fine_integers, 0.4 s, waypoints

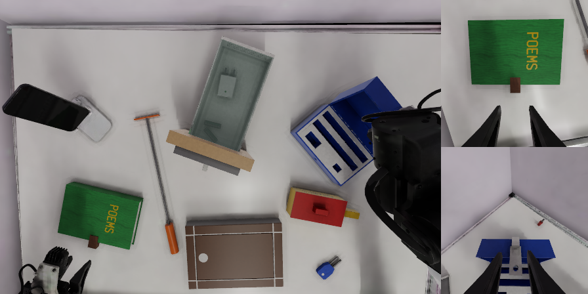R 549 -310 198, 51 -57 -65, -74 -67 0, 40. L 215 357 86, 34 -8 -94, -24 -97 -1, 43. Camera 537 8 599, -8 2 -100, 0 -100 -2
54874,-31045,19769,23531,-10506,10947,3963,21496,35725,8622,30359,-3675,5426,4286

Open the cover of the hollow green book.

54874,-30965,19699,23598,-10515,10913,3984,23146,35390,3205,30385,-3667,5413,4184
